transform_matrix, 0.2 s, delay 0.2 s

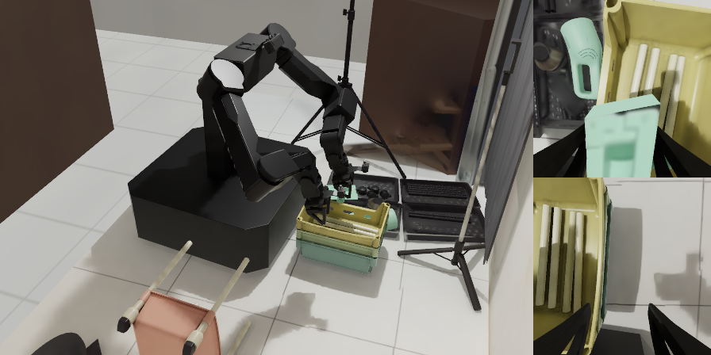R 479 -164 277, 36 7 -93, 13 -99 -3, 55. L 501 58 245, 38 7 -92, 19 -98 0, 57. Base. Camera 887 -1526 1403, -35 75 -56, 91 42 0
right matrix: 0.923 0.132 0.363 0.479 0.113 -0.991 0.074 -0.164 0.369 -0.027 -0.929 0.277; gripper: 0.055
left matrix: 0.908 0.186 0.376 0.501 0.172 -0.982 0.071 0.058 0.383 0.001 -0.924 0.245; gripper: 0.057
base: 0.000 0.000 0.000

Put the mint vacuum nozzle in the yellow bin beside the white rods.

right matrix: 0.887 0.164 0.431 0.494 0.136 -0.986 0.094 -0.206 0.441 -0.024 -0.897 0.288; gripper: 0.057
left matrix: 0.935 0.092 0.343 0.507 0.090 -0.996 0.023 0.015 0.344 0.009 -0.939 0.235; gripper: 0.016
base: 0.000 0.000 -0.001
